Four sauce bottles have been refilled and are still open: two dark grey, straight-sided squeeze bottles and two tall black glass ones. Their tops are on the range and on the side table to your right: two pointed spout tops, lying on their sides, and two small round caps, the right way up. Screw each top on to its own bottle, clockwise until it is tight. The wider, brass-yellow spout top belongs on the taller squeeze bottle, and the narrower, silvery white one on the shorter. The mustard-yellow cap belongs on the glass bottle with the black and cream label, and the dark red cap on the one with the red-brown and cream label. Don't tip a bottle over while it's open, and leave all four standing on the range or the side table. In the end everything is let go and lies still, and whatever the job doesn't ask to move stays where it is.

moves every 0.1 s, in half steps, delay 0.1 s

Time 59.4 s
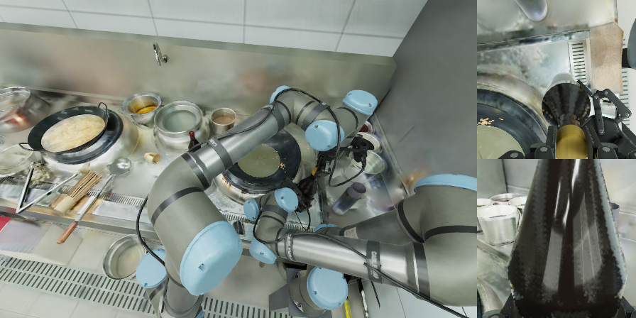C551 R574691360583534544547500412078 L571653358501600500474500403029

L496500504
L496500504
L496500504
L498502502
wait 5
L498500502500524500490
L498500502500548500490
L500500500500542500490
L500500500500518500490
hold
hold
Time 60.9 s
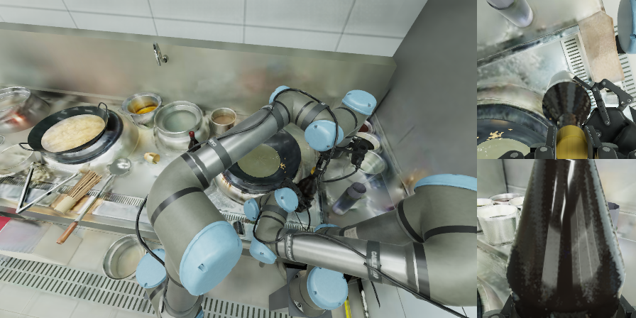C551 R574691360583534544547500412078 L571653358500600500454500411029

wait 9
L500500500500526500490
L500500500500552500490
L500500500500572500490
L500500500502572500490
L500500500502546500490
L500500500500518500490
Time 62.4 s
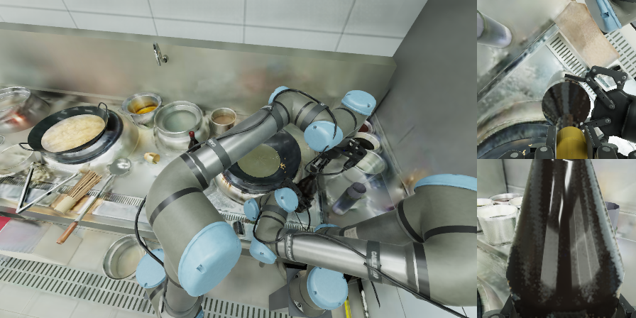C551 R574691360583534544547500412078 L571653358500600500422500438029

hold
hold
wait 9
L500494500
L500488500
L500490500
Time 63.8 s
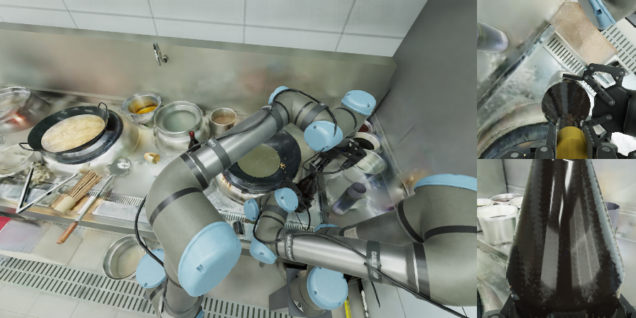C551 R574691360583534544547500412078 L571653358500600499420499441029

L502490500
L502492502
L502492502
L500492500
L500492500
L500492500
L500492500
L500492500
L500492500
L500492500
L500492500
L500492500
L504496496
L508500492
L508498494502500498527
L504498494502500500527
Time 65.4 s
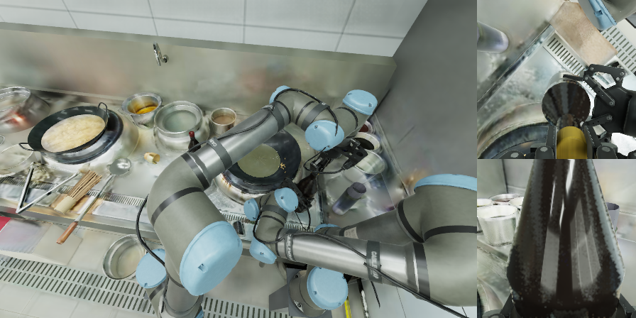C551 R574691360583534544547500412078 L571653358500600500420499440029

R500500500 L500500500500500500527
L500500500500500500519
L500502500500500500506
hold
hold
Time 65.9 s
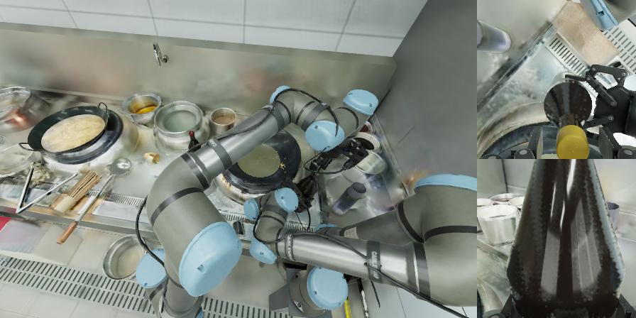C551 R574691360583534544547500412078 L572652358500600500420501440055

hold
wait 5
L500472500498500500532
L500442500498500500532
L465444518500480500531
L426474534502460502517
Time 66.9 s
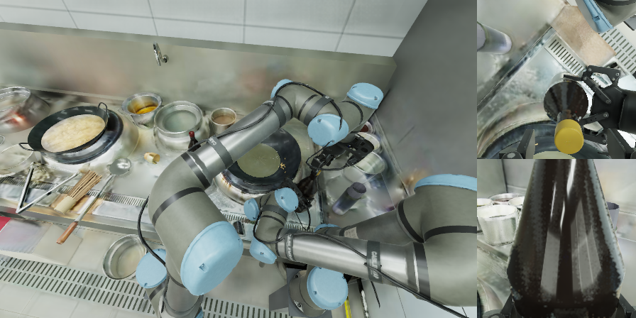C551 R574691360583534544547500412078 L571646357500600500420500439076

R515510519500494500490 L386516547502442504500
R530520539500488500490 L378536550502436504500
R557532565500484500490 L370556554502432504500
R574536579500484500490 L370554554502432504500
R588534582500492500490 L370556554502434504500
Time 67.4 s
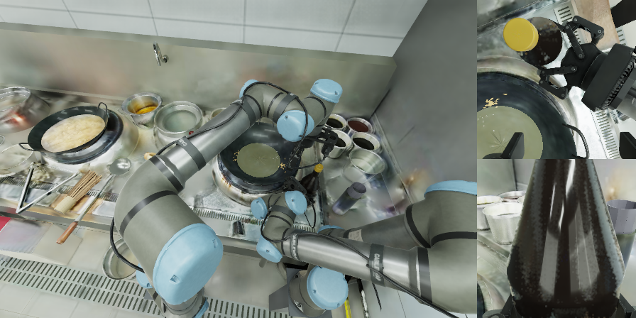C551 R581695368580534550553500415078 L546651368497600501456499410087

R590530576 L370554554502432504500
R593526568500506498490 L370554552502432504500
R597522563500510498490 L368554552500432504500
R603518563500516498490 L368554552500434504500
R609518565500518500490 L368554552500432504500
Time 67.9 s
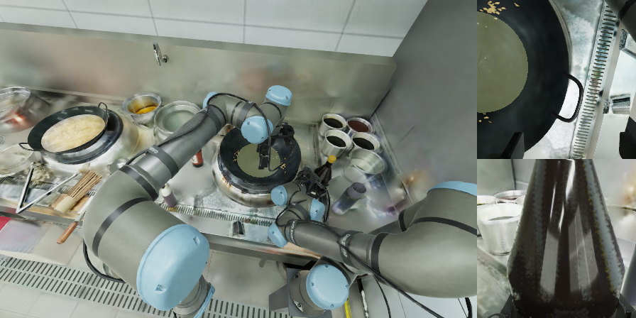C551 R602702384581534548551500414078 L516664380493600499509499400087

R613514567502516500490 L368552550500432506500
R615512567502514500490 L366552548498432506500
R613508563500506498490 L366550548496434504500
R609506563500500500490 L366550548496434504500
R597512553500492500490 L366548548496434504500
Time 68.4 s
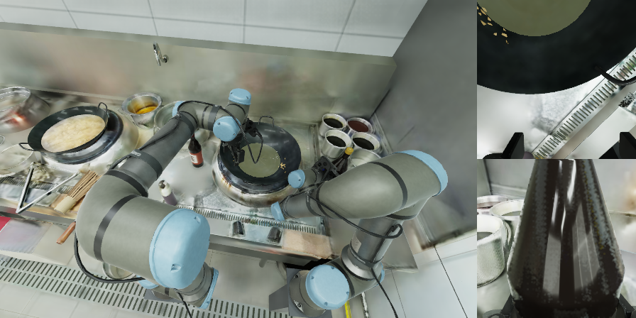C551 R628705399585534540542500409078 L485676391491599493559500419087

R586516548500490500490 L366550546496432504500
R553528528500492500490 L364550546494432504500
R529532515 L366550544494434504500
R504524504502500500514 L366550546494434502500
R502508504502500500510 L364548546494434502500
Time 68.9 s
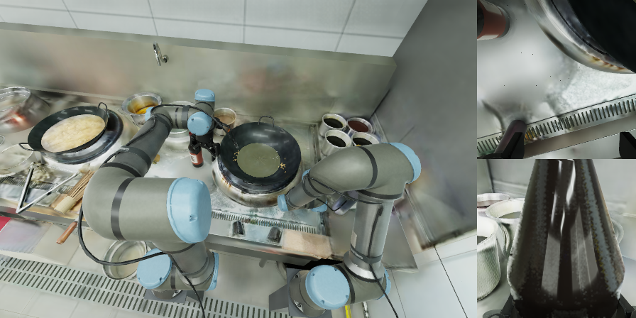C551 R642710407583534544547500412078 L454687401494599485592500460087

R498504500498500500510 L364550546492434500500
R498504500498500500508 L366548548492436500500
R477492489 L368550552492436500500
R455482478 L371552556492438500500
R422462462500496502500 L371554558492438498500
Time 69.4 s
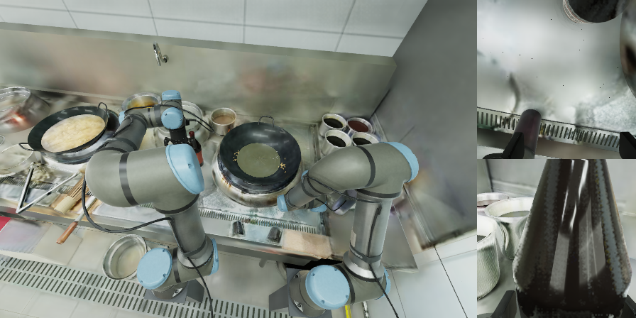C551 R640710406583534544547500412088 L424698412502598478599500511087

R406450452498492506500 L373554560492440496500
R414416468485470525500 L375554564492440496500
R437394487472450541500 L377556566492442496500
R474388465464428540500 L379558568492442494500
R495402430469420529500 L379560572494442494500
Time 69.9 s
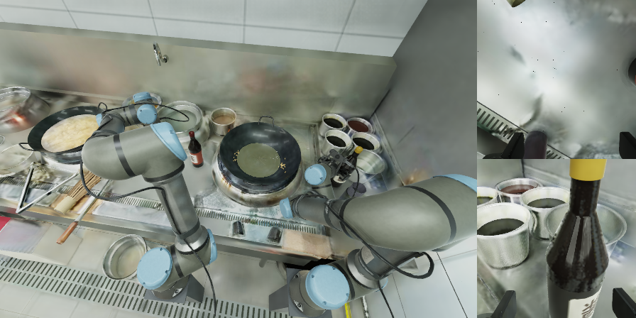C551 R623693399565553555565500424088 L395710426515596476583500556087

R515432389481422515500 L383560576494444492500
R522450375490428506500 L383562576494446492500
R528472365498436500500 L395558571494452492500
R532480364502438498500 L403556567494454494500
R530504372510440500500 L426542554496466494500
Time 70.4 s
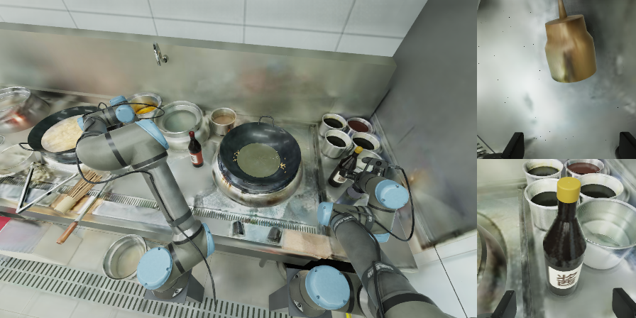C551 R627679374521565573596500473088 L369723443530594481553500585087

R530524380516440499500 L442536543498472494500
R525566403526444501500 L471520521500488496500
R524594421534446502500 L486512509500494500500
R518616453536458506500
R515610475534468508500
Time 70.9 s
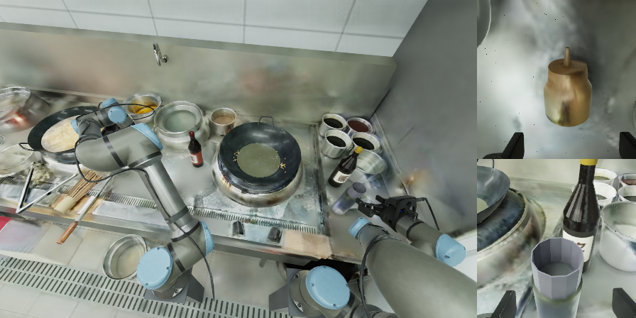C551 R633690351484550585598500518088 L360728450534593485539500592087

R506590496524482507500
R504570500518488505500
R502536502510494504500
R502516500
hold
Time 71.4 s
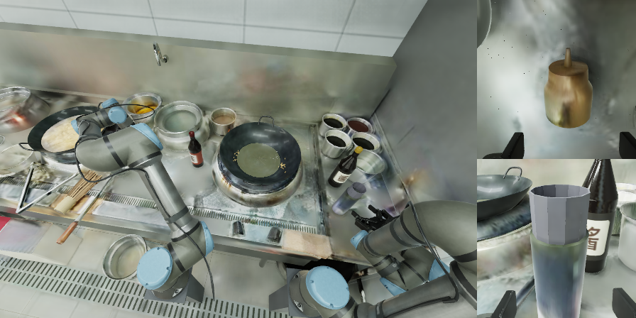C551 R635707349471534589595500531088 L360728450534593485539500592087

hold
hold
R491506518 L504520500
R484514535498502502500 L506540498500498500500
R477520555 L512564495
R477524561 L514574495
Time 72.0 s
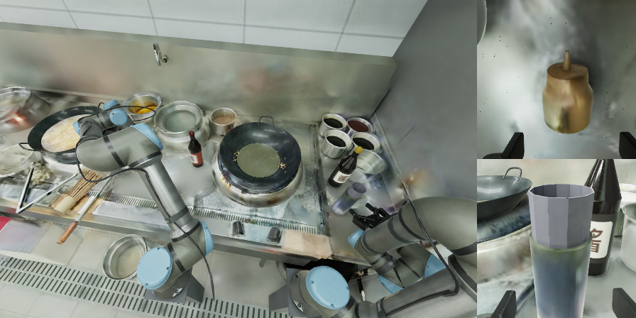C551 R633708353471534590595500530088 L360732450534593486539500592087

R477524565 L516580495
R479524561 L516580493
R484518549 L514568493
R488514537 L512556493
R495508518 L508532496500498498460
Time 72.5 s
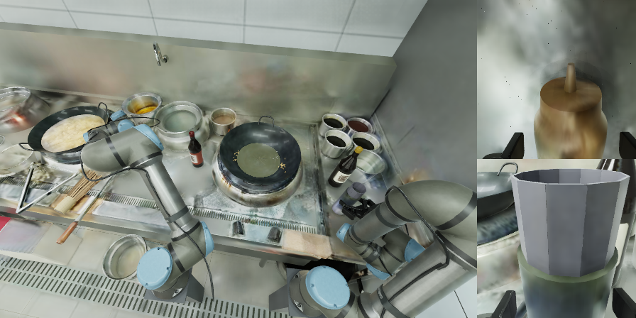C551 R629713366471534590595501530088 L363748449534593486538500592087

R496504508 L506516496500498498460
R500500502500498500460 L502506498498498498460
R500498500500498500460 L500504498498500500460
R500498500500500500460 L498504498498500500460
R500498500500500498460 L500506498500500500460
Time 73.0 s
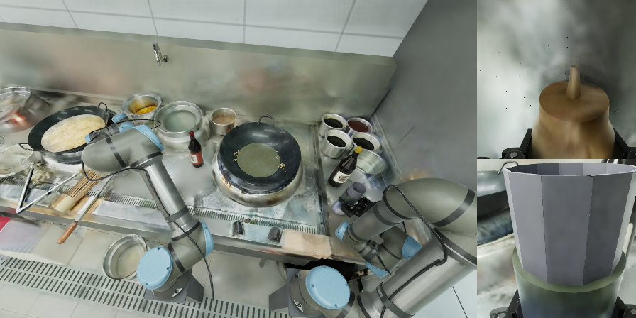C551 R628714368471534589595501531069 L364750449534593486538500593066

R500500500500500498460 L500504498500500500460
R498500500500498500460
R500500500500500500460
hold
hold
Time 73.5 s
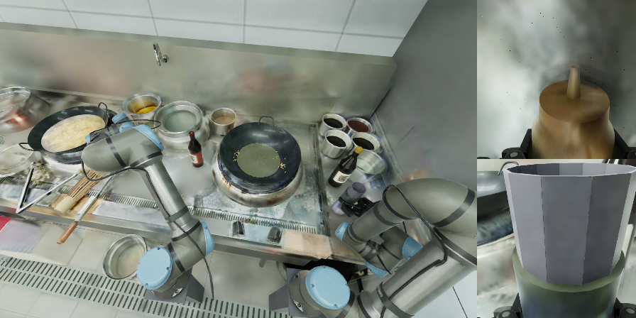C551 R628714368471534589595500531066 L364750449534593486538500593066

hold
hold
R494482502 L504474494
R490466502 L508446490500500502490
R460448510500496502490 L532426456507494518490
R437446517500494502490 L553428427512488533490
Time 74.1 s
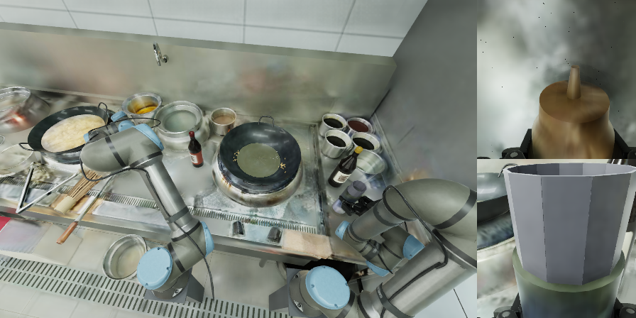C551 R627710368471535589595500531066 L365745447533593486537500593066

R405444525500490500490 L588432410516498541490
R395446527500490500490 L600434421516512539490
R385446529500488500490 L619432436516530533490
R385446529500488500490 L620426448515536529490
R387446529500488500490 L624422458515544525490
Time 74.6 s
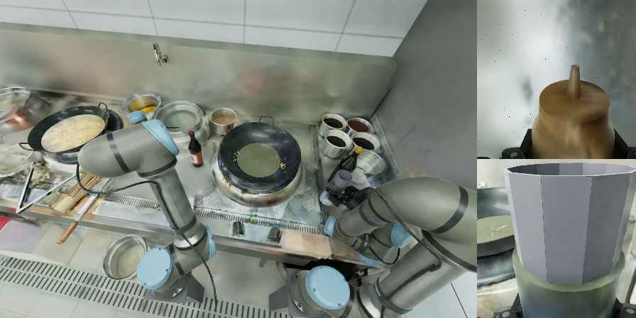C551 R605698374464534587592501538066 L386730430505600497544500590066

R389448527500490500490 L624420462515546523490
R403456525500492500490 L627420466517550519490
R415462520500492500490 L625418470517552517490
R439472515500494500490 L627418472519552515490
R453478512 L627418474519552515490
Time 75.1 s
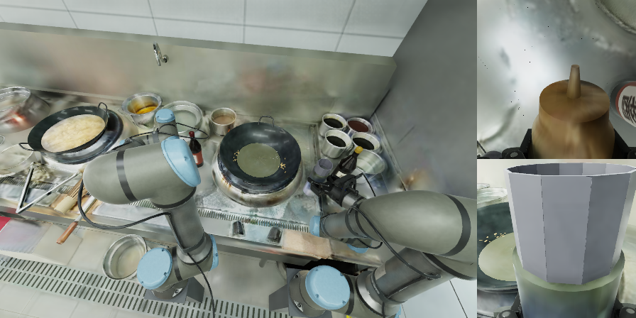C551 R583687380457534584589500545066 L415712422491599511575500566066

R476490505 L629422472519552513490
R490496502 L631424472519554511490
L633426472518554509490
L635428474520552507490
L637430473520552503490
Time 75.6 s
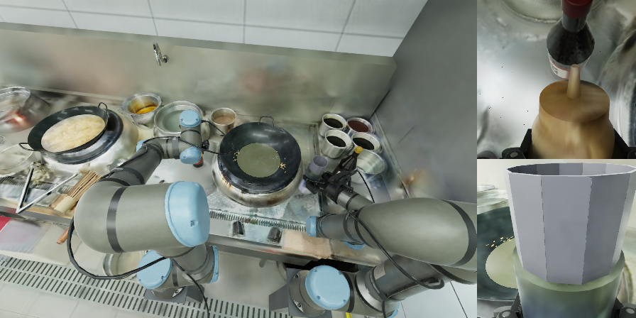C551 R578685381457534583589500546066 L445695415491595530596500529066

L637432471518552501490
L639434471518554501490
L639436471518552501490
L641436471518552499490
L641438471516552497490
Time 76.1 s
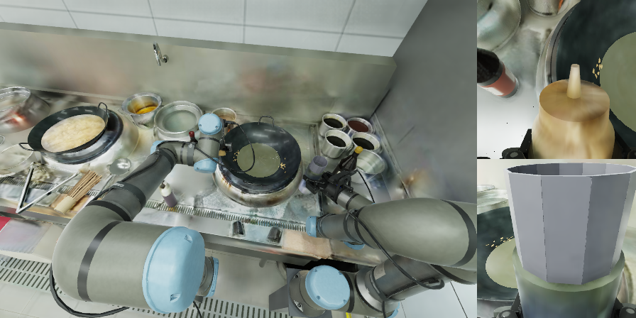C551 R578685381457534583589500546066 L477680409506589545599500488066

L643436471516552495490
L643438471516552493490
L643438471516552491490
L643440471516552491490
L645444471514552491490
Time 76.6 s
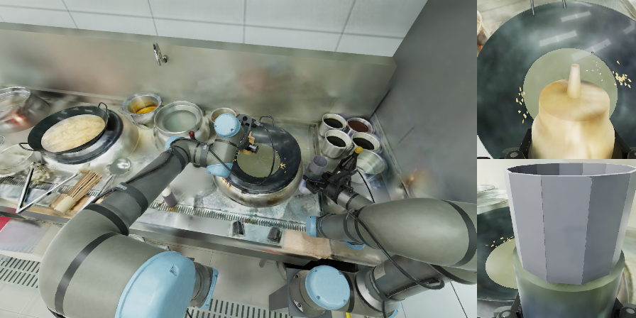C551 R578685381457534583589500546066 L510667402530582548586500448066

L645444469512552491490
L645446469510552490490
L645446469509552488490
L633452472507548488490
L621454474508544490490
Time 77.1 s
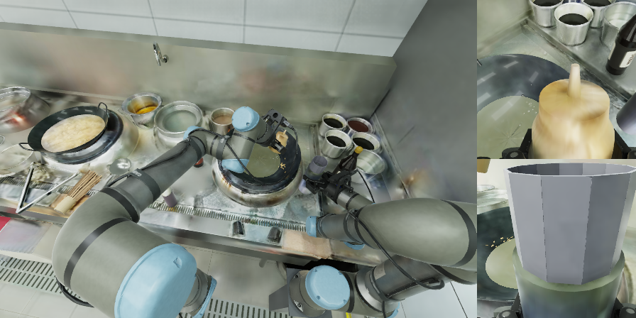C551 R578685381457534583589500546066 L543654395555575538557499418066

L591466480506532494490
L571474485504524494490
L536488492502512496490
L516494497
hold
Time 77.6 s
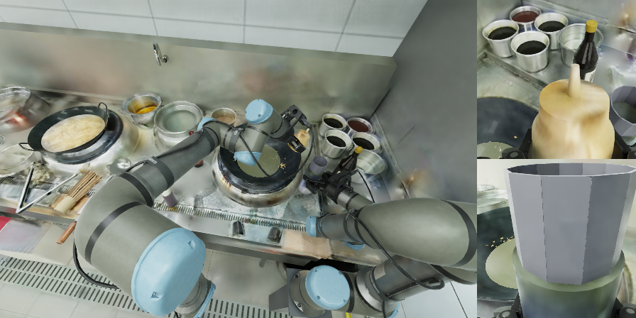C551 R578685381457534583589500546066 L560648391565570528539500408066

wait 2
L521502487504500492490
L545504474507500482490
L572508457513500469490
L584506450514500463490
L586508446514500463490
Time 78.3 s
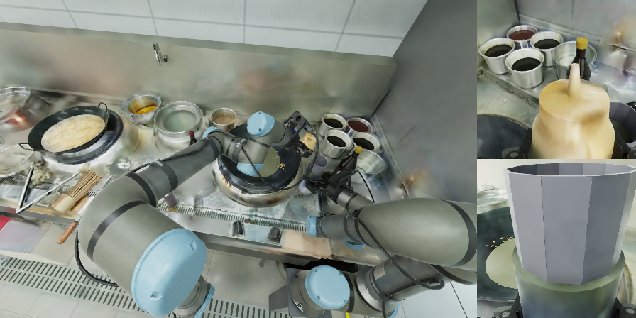C551 R578685381457534583589500546066 L569648386574559531539500408066

L580506450512500465490
L558506463511500475490
L543504474507500482490
L520510489504500492490
L508518496
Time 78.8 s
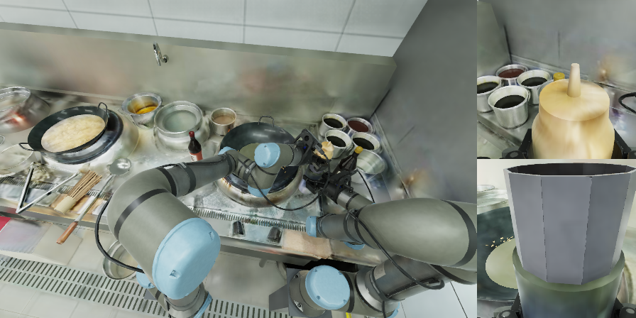C551 R578685381457534583589500546066 L583649377585539536539500408066

L500522500
L500524500
L500528502
L500534500
L500536500
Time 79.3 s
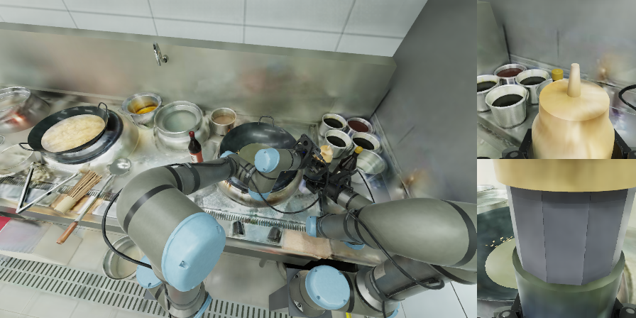C551 R578685381457534583589500546066 L584654377585538536539500408066

L500536500
L500532500
L500528500
L500518500500500500517
L500510500500500500517
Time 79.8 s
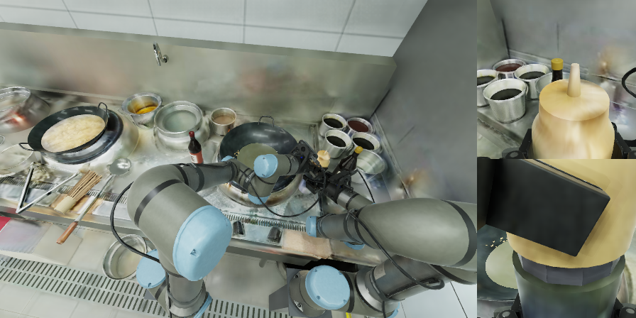C551 R578685381457534583589500546066 L584661377585538536539500408066

L500504500500500500517
L500502500500500500513
L498498500491500518500
L498492500484500539500
L496480498478500553500
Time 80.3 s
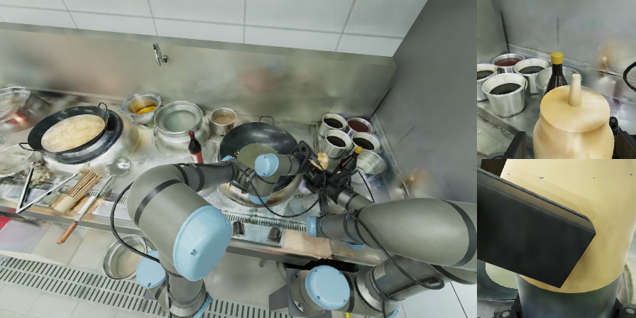C551 R578685381457534583589500546066 L584663377582545534539499408083

L496480496479500555500
L494480496477500557500
L496480498475500559500
L494480498475500559500
L494484498475500561500
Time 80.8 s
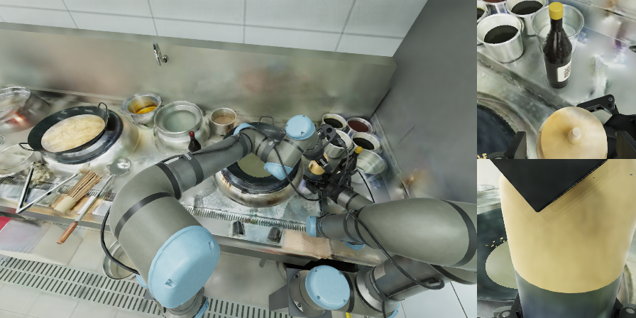C551 R578685381457534583589500546066 L583659376553582522539500408083

L494484496475500561500
L496482498473500563500
L494484498477500555500
L494488498480500549500
L496496498489500527500
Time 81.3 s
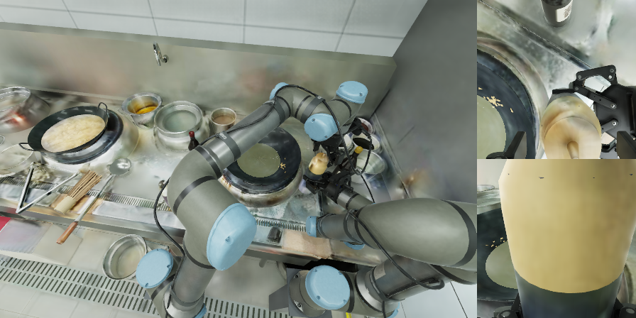C551 R578685381457534583589500546066 L581655376509600503539500408083

L500498500495500512500
hold
hold
hold
hold
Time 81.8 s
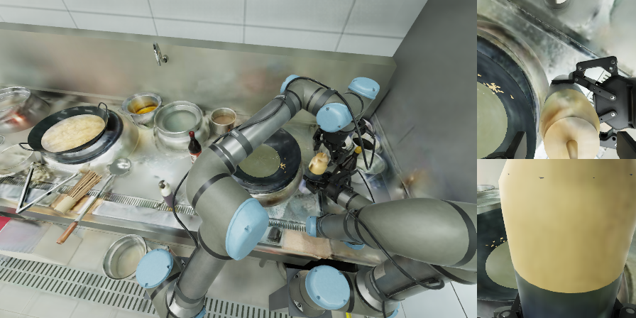C551 R578685381457534583589500546066 L581654376500600500539500408083

L500508500500500500484
L500514500500500500484
L500510500500500500460
L500498498500500500460
L498494498500500500460
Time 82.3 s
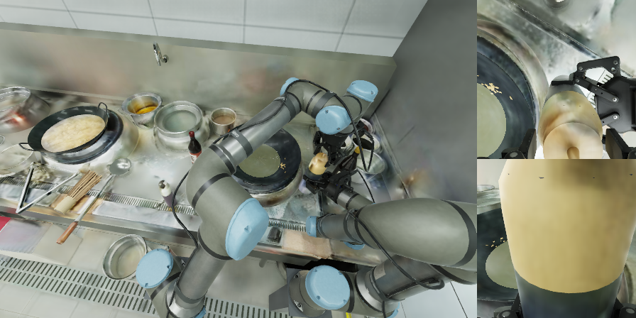C551 R578685381457534583589500546066 L581656376500600499539500408060

L498496498500500500460
L498498500500550498460
L500498500500600498460
L500498500500636498490
L500498500502634500490
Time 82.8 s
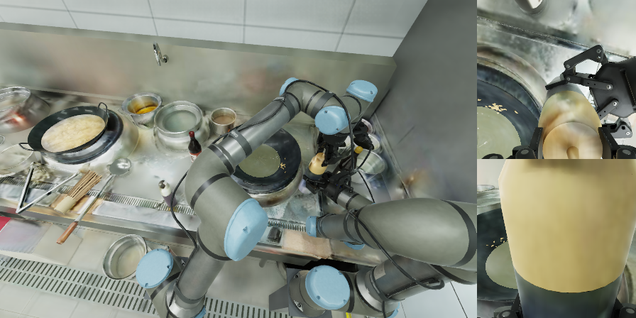C551 R578685381457534583589500546066 L581656375500600499501499400054

L500498498502636500490
L500498498502636500490
L500498498500636500490
L500498500500634498490
L500498500500584500490
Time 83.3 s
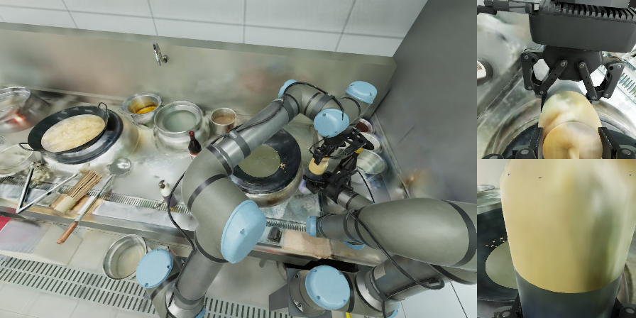C551 R578685381457534583589500546066 L581656375500600500412500453054

L498496500500534500490
hold
L500498500500500500460
L500500500500500500460
L500494500500500500460
L500488500
L500488500
